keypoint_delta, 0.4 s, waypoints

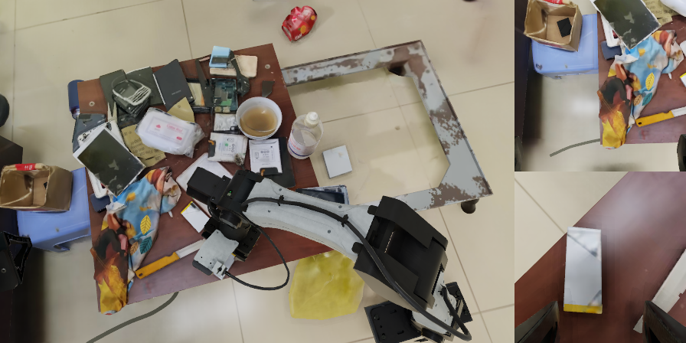R -59 732 71, -23 91 -36, -87 -2 50, 54. L -358 453 37, -9 89 44, 97 -1 24, 98. Camera 768, 1 95 32, 100 -1 0

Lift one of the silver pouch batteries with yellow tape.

R501526491502497498512504496
